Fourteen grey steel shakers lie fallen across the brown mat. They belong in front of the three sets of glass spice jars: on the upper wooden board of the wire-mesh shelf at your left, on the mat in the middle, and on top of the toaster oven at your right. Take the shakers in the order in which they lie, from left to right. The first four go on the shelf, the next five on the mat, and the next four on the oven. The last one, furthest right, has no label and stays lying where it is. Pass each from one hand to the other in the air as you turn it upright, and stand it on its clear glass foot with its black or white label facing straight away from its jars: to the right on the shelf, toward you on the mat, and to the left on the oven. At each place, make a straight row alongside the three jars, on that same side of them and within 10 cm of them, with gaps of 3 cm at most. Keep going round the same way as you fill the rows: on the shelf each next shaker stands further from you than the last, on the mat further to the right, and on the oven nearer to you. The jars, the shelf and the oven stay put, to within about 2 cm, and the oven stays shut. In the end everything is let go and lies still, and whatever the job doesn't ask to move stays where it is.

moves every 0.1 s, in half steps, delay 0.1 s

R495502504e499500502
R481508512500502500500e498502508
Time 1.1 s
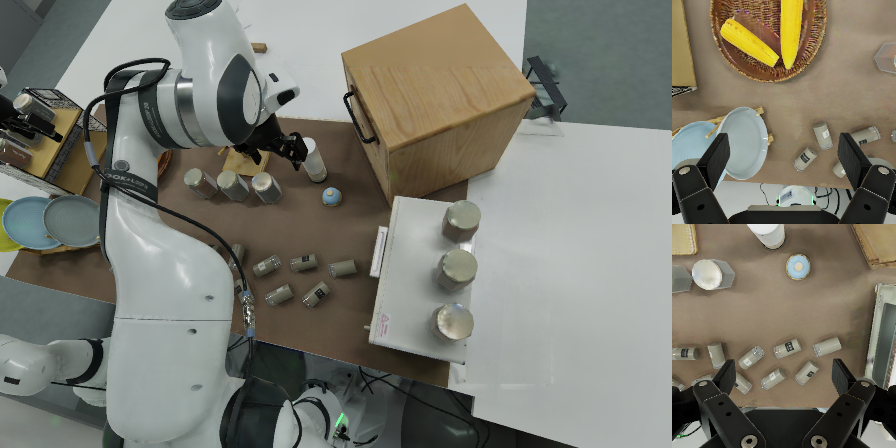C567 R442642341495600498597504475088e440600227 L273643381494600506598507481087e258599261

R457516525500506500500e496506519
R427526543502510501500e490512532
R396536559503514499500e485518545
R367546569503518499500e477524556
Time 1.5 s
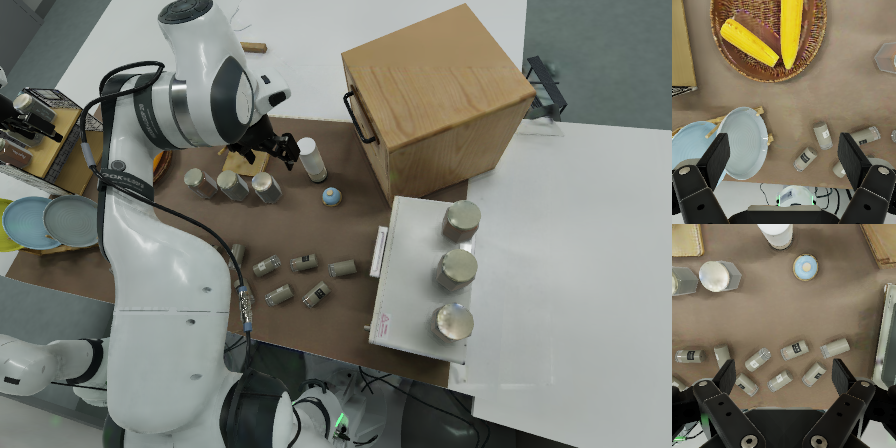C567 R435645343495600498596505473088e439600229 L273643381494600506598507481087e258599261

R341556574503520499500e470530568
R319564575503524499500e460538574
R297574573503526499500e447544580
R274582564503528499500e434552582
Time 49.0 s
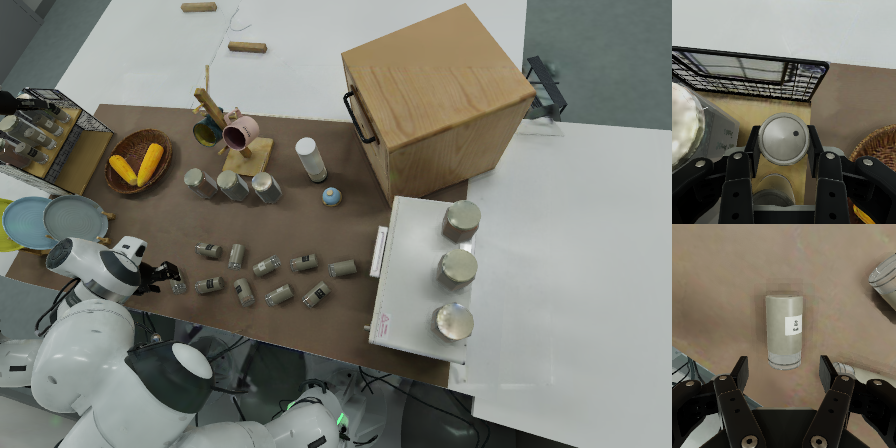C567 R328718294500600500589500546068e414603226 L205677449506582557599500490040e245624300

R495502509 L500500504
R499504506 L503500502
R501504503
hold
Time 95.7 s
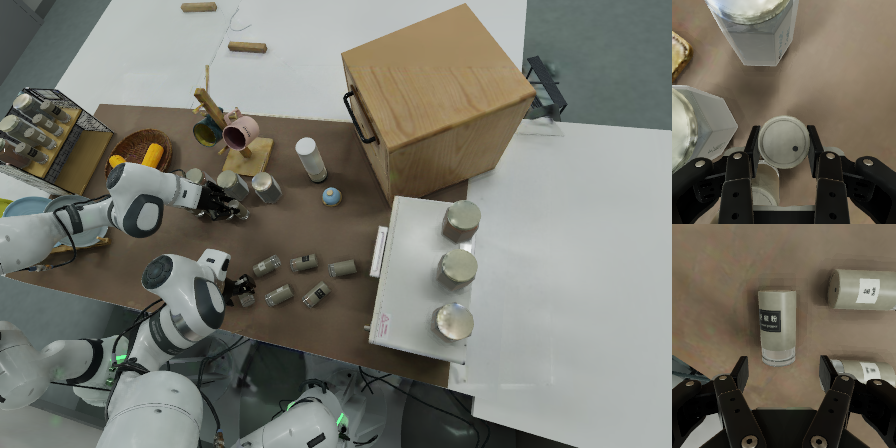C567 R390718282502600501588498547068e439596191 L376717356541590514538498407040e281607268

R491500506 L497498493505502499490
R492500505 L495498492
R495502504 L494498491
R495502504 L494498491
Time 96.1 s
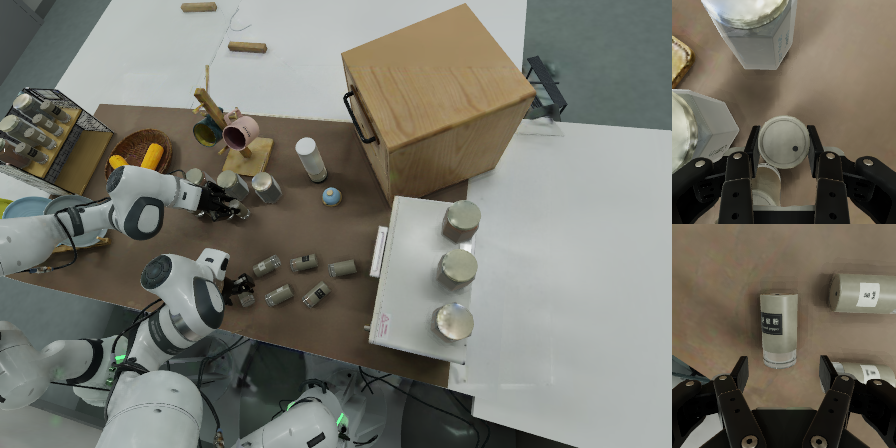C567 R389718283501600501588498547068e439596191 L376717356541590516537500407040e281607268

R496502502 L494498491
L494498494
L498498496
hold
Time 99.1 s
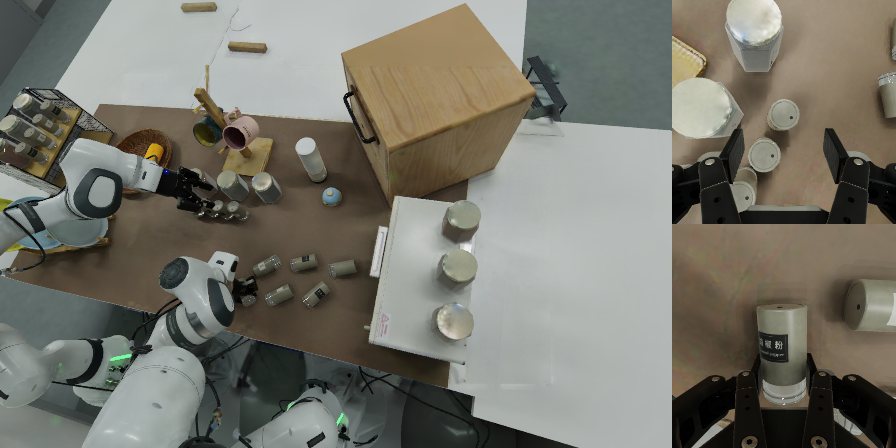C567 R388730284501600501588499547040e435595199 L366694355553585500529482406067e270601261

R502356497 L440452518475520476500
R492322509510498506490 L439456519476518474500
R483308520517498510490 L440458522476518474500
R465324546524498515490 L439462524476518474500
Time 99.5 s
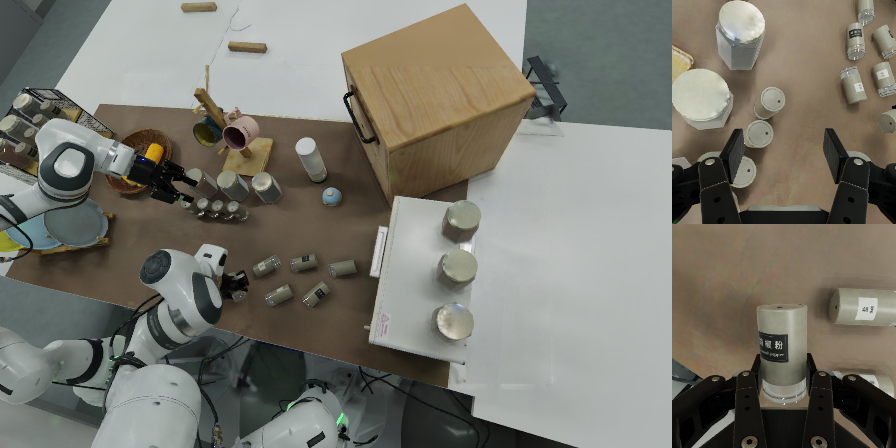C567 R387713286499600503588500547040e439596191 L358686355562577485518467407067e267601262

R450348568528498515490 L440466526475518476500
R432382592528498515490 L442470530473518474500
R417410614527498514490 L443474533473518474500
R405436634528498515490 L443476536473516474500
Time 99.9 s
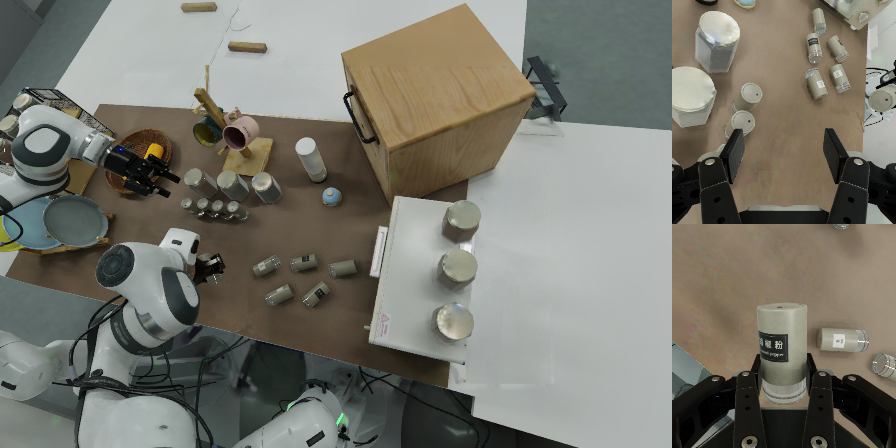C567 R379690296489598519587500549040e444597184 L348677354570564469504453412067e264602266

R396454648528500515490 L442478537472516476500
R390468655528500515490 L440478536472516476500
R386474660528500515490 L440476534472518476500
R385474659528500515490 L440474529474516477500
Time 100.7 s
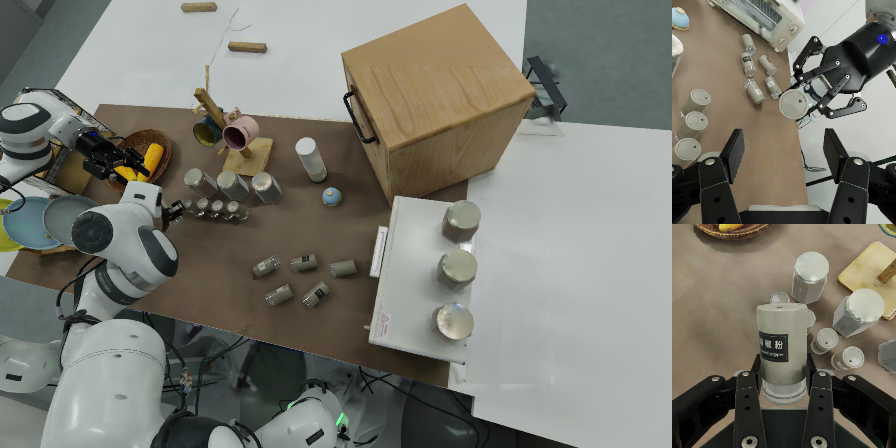C567 R351677335472584546586501551040e429596208 L332662354575535443476434428067e261608281

R461490549506502501490 L551536466
R477492526 L558546463
R486492515 L557550464
R490494508 L539542479502492501500
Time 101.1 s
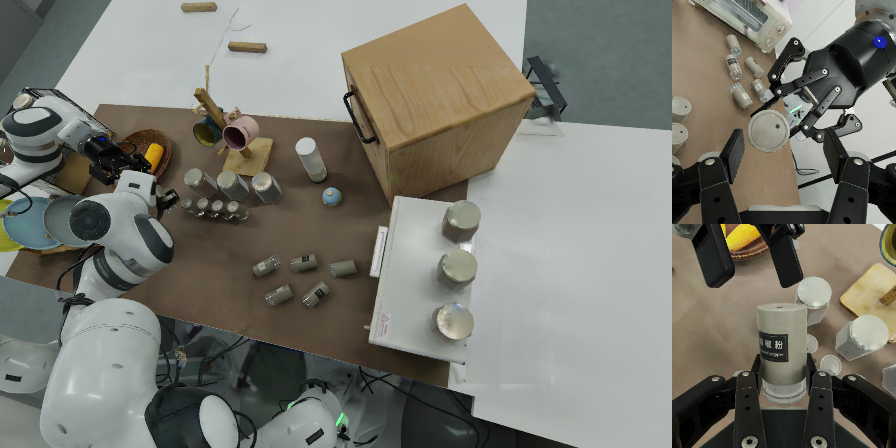C567 R346677342470582548586501552040e425597215 L339663349573531439471433432067e262608281

R491496506 L519534493503492502500
R492498505 L502528504502490504500
R494500506 L497526510502490504500
R498502503 L497526512502490504500
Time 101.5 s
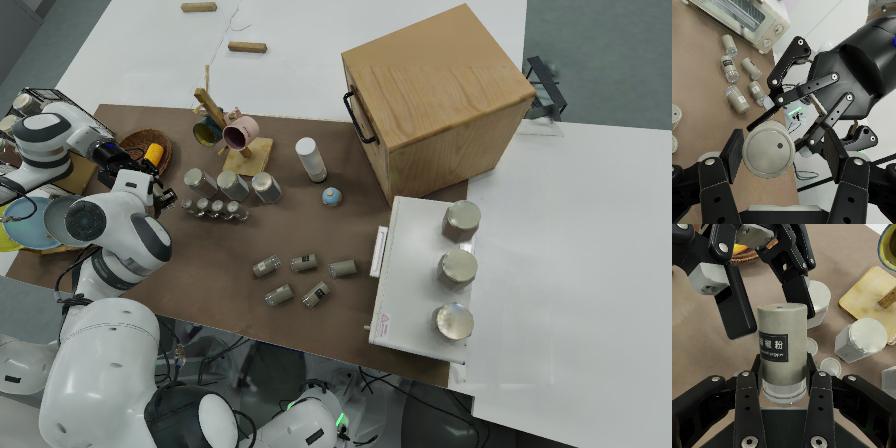C567 R345676342471582550586500551040e425597215 L342665345573530438470433432067e263607280

L497526512502490504500
L497522510502492504500
L497514505
R504498500 L496506502
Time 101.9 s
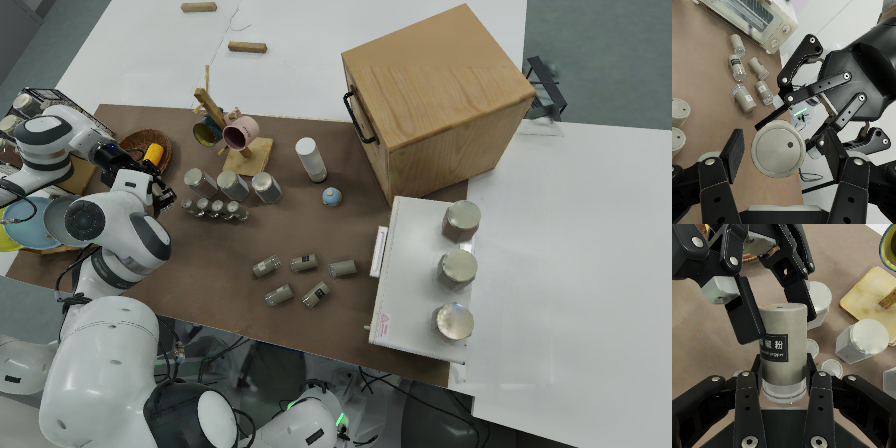C567 R345676343471582549586500551040e425598216 L342668347575532442474433431067e263607279

R504498500
hold
hold
hold
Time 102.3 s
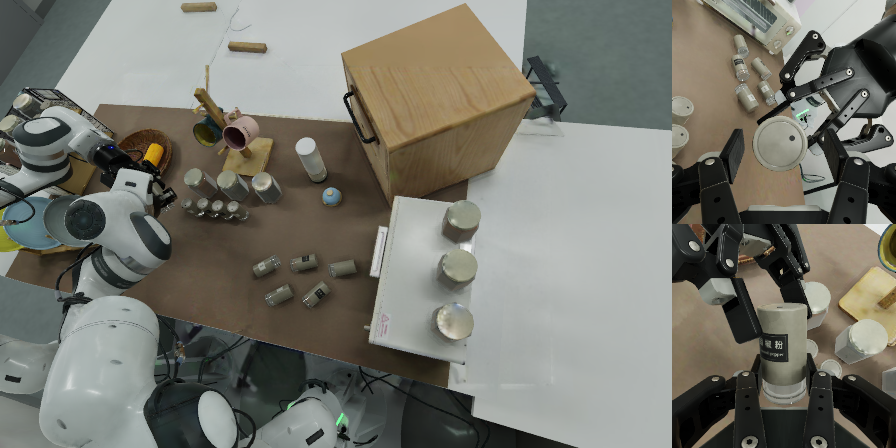C567 R345676343471582550586500550040e425598216 L342668347575532442475433430067e262607278

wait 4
L500506504
L502510508
L502510508500502500460
L503510507500502500460
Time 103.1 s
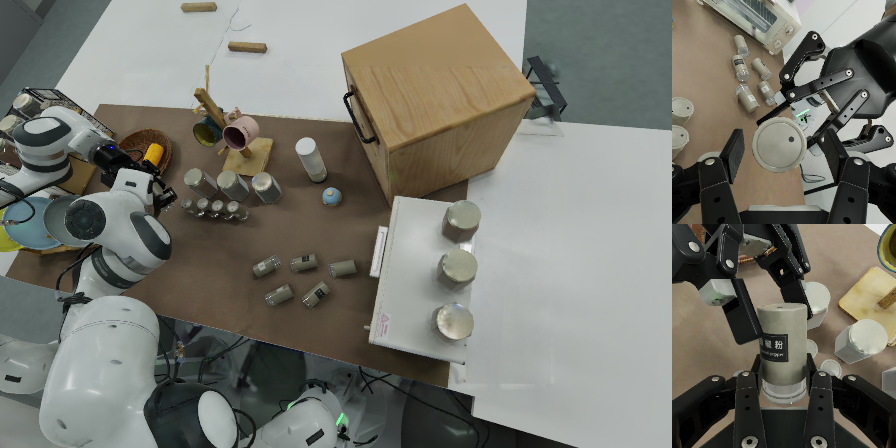C567 R345676343471582550586500550040e425598216 L342668347575532442475433430067e262607278

L503510507500502500460
L502508508500502500460
L501506503498504499460
L501506503498504499460
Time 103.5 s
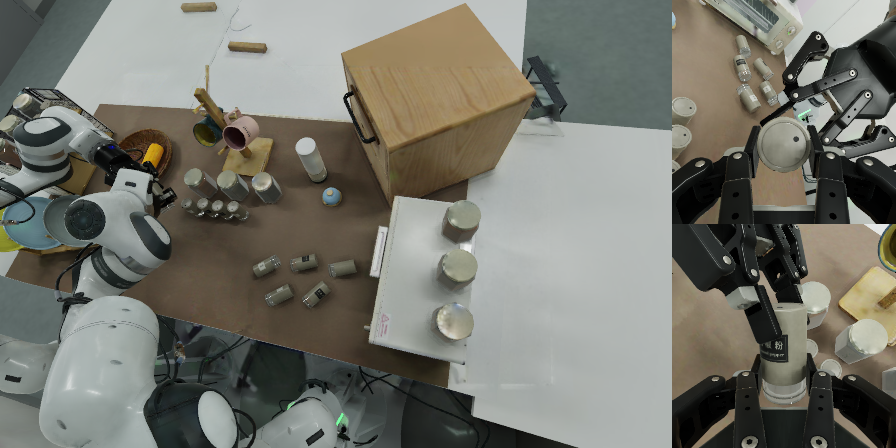C567 R345676343471582549586500550040e425598216 L342668347575533443475433430040e262607278

R501500498500500500528 L501506503498504499460
R500498500500500500528 L500504504
R508474486502500501528 L488486523
R517452473502500501523 L478468540
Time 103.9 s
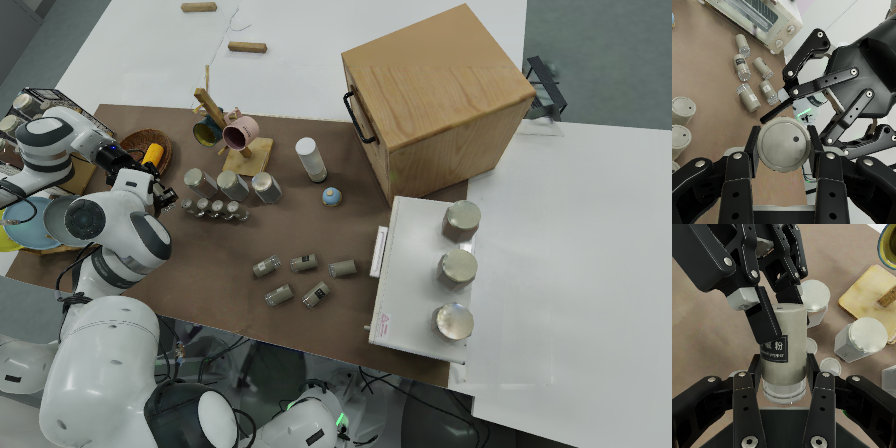C567 R345675343471582550586500550057e426597214 L342669348575533442475433430040e263608280

R561438450499506506511 L516472543508500502490
R603432431494512510500 L559486538518498509490
R645440419487526525500 L603510516534498518490
R668450412482536538500 L634530499547496526490
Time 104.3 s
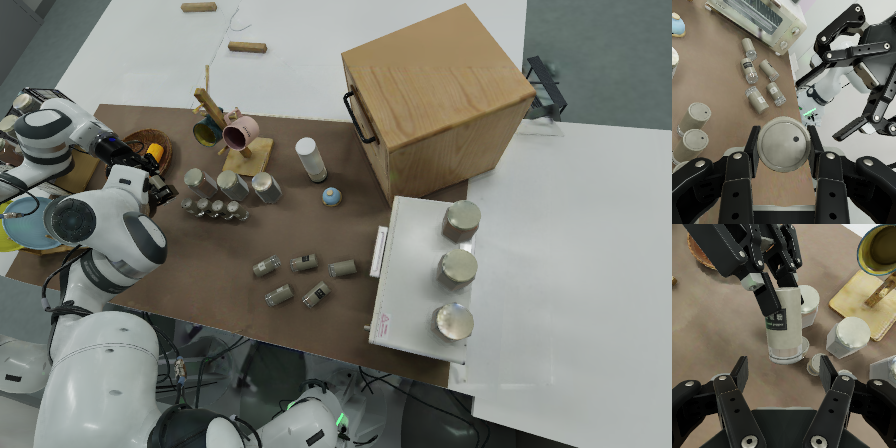C567 R352665339471581551588503547068e430596207 L344668353575536444475437426040e264609282

R679462410475544548500 L645540485557498533490
R680470408471548555500 L639538475564498534490
R677476409469550559500 L627538472565498535490
R672478413467552562500 L615540472564496534490
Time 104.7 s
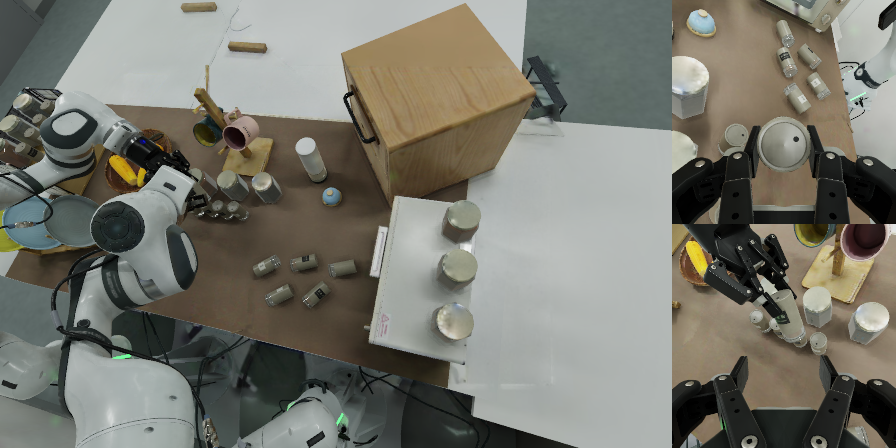C567 R379656330464579550593526525068e444596189 L367677353566561457481458411040e271608278

R667478414464554563500 L603554473561498535490
R663476416462554563500 L595566478560498536490
R659474419459552564500 L573586488553498532490
R656474424458552566500 L555602498543498529490
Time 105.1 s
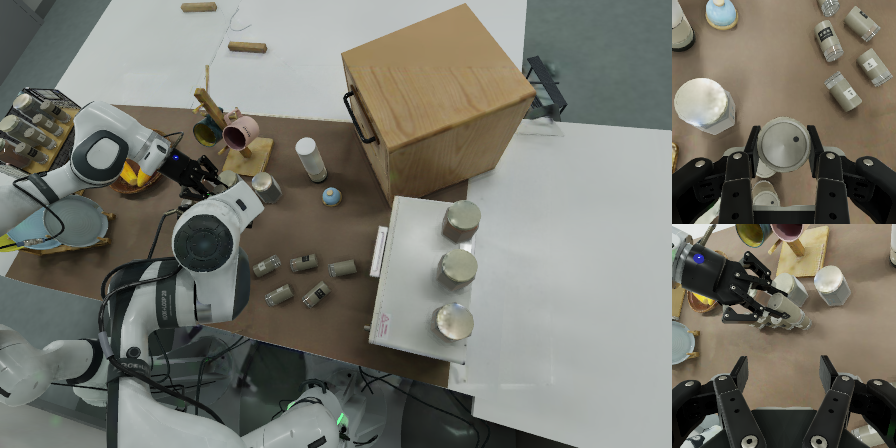C567 R406650320456576548585553494068e454602172 L384686350552583479483486402040e278607272

R656472428456550565500 L529622510526496518490
R654472434454550564500 L511636521515494509490
R651470440454546561500 L498620522507492504490
R652464447453544558500 L494598517504494500490
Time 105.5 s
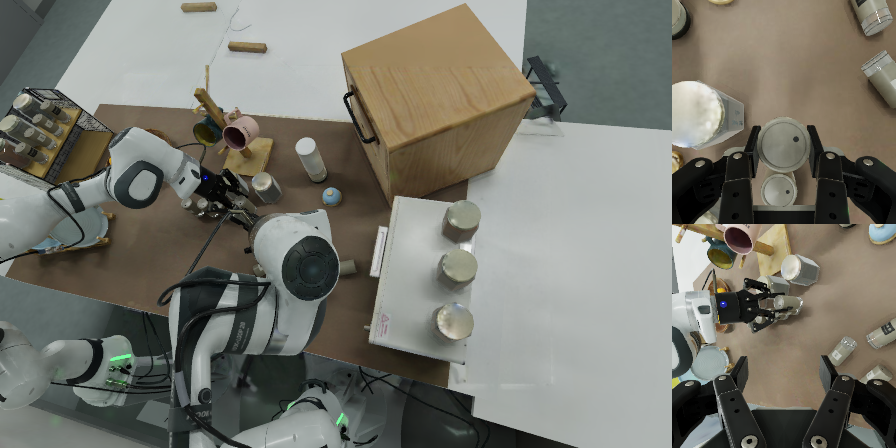C567 R432645308446571546561570463068e457609160 L390705351543590491483498402040e284611273

R626468462461536549500 L498564508
R604474474468528537500 L500538500
R558486493478516524500 L500514496
R525496508485510517500 L500498496
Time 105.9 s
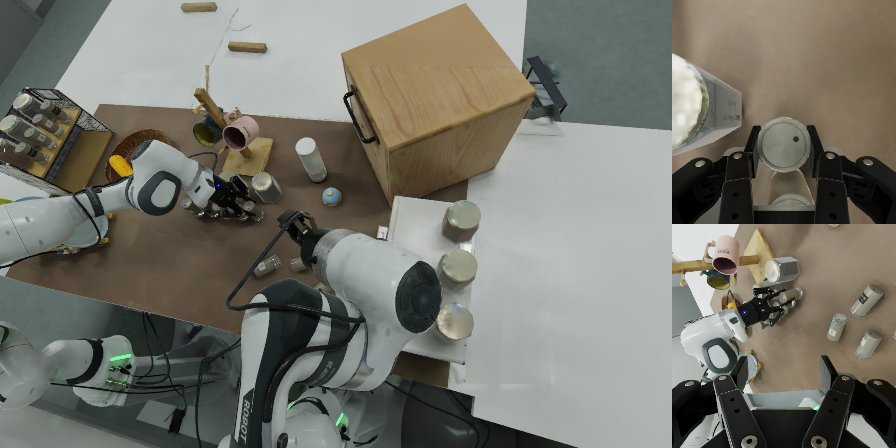C567 R452640299439566545538573444068e457611156 L390718353542591492483499401040e287614277

R506504518488506512500 L497494493
R499508521490504508500 L497494493
R498508520490504508500 L496494495
R499506518492502509500 L496494495
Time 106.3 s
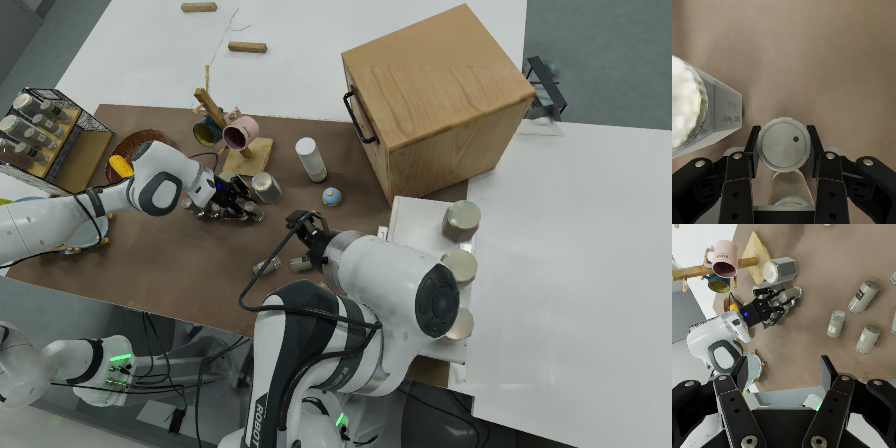C567 R455639299439565544534573441068e457610157 L390718353542590493483500401040e287615277

R500506516493502508500 L497494493
R500504512495500504500 L495494492
R500500507 L494496491
R496496502 L495496492
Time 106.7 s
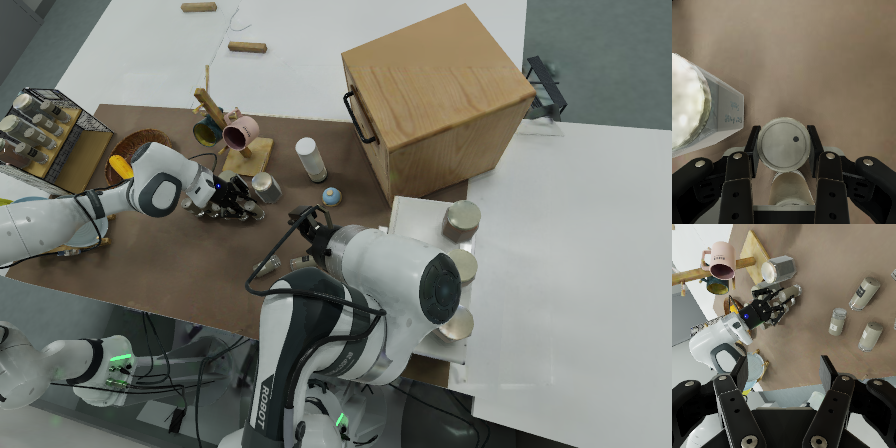C567 R455641301438565543532572438068e457609159 L390718353544590493485500401040e287614277

R498496499 L497496493
R498496496 L499496497
R499498495 L501496498
R498500496 L502496501
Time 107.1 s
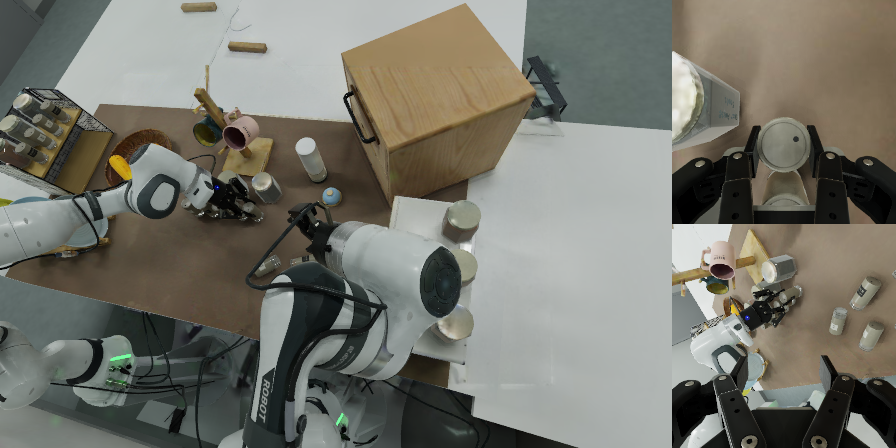C567 R455640301437565542532571438068e457608160 L389718352543590493485500401040e287613276

R498500496 L503496502
R498500496 L503496502
R498500496 L501498503
R498502496
R498504499
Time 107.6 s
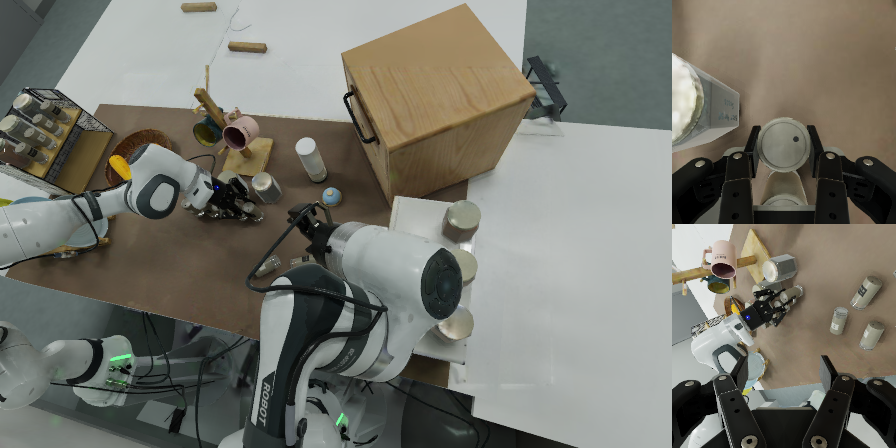C567 R455639301437565543532572438068e458609160 L390717352543590493485500401040e287613276

R498506499
R498506499
R500504500
hold
hold
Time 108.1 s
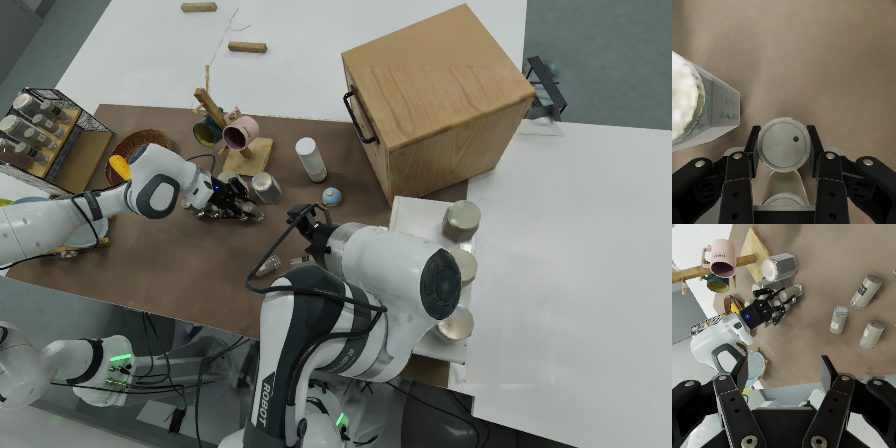C567 R454640301437565542532572438068e458609160 L389717352543590494485500401040e287613276

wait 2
L503504499
L503510499
L502510501499500502514
L502510501499500502512
L502482501499500502512
L502456501499500502509
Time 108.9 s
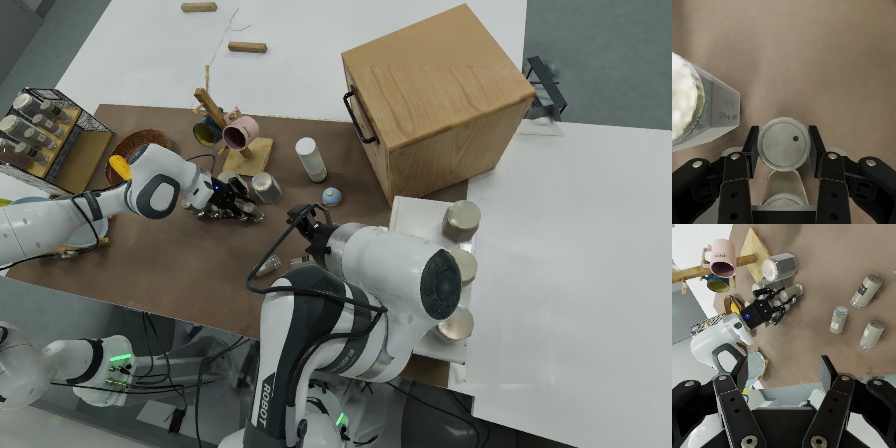C567 R454640301437565542532572438068e458609160 L390717352543590494485500401048e287613276

L512430468498492508515
L523412432492484516516
L536434386490466532515
L546462355487452544500
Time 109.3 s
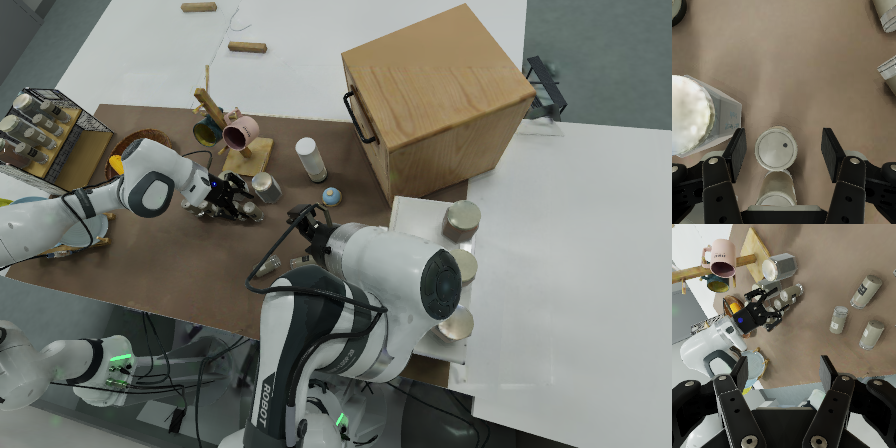C567 R454640301437565542532572438068e458609160 L394706346540591494491498400068e287611271

L550496341488440551500
L551520342490434555500
L548546359496432553500
L548564375500432554500
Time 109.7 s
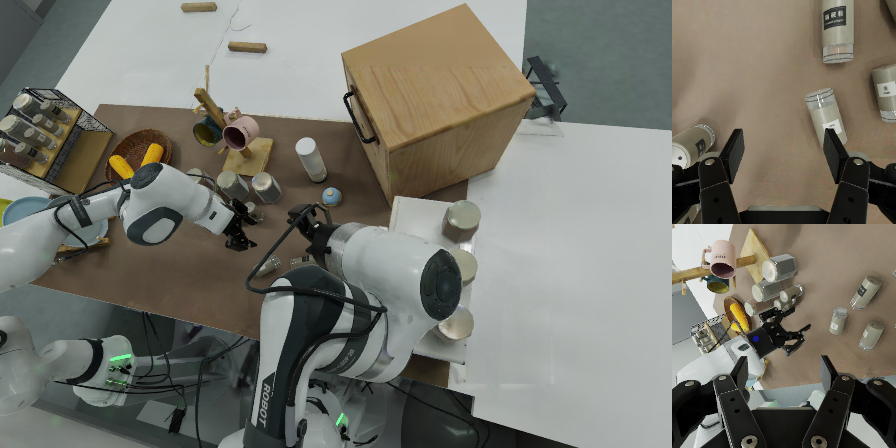C567 R455640301437565543532572438068e458609160 L403704318518598496521492402068e291610262

L536586428503448542500
L526600473506464529500
L512582512504478516500
L501556529503486511500
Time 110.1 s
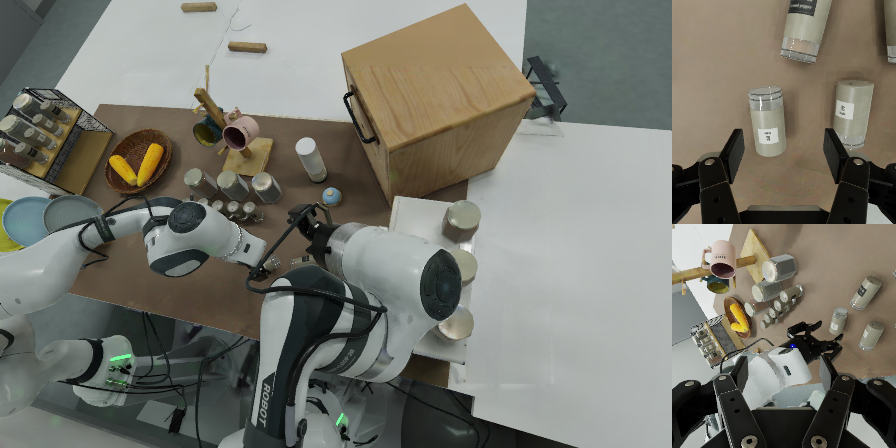C567 R455640301437565543532572438068e458609160 L407713305503600498540497408068e298613260

L501528529503492507500
L504510521505494503500
L503506514505496503500
L503510511504498505500
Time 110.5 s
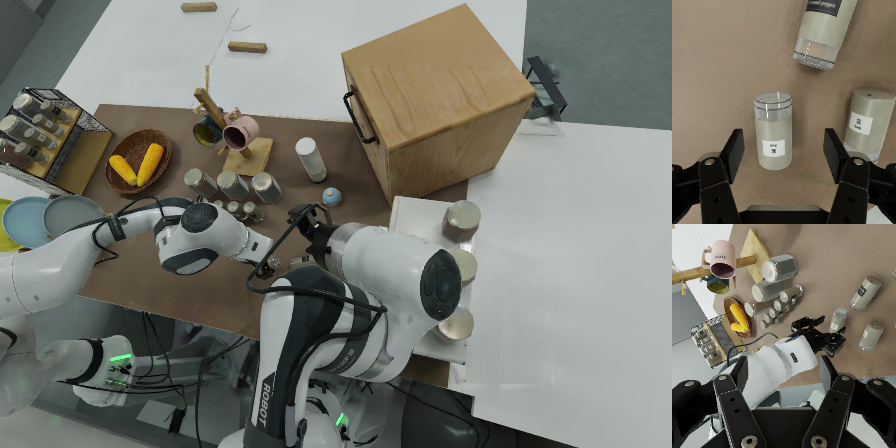C567 R455640301437565543532572438068e458609160 L407717308501600499544498410068e301616261

L502512508
L502512504
L502508501
L503504499
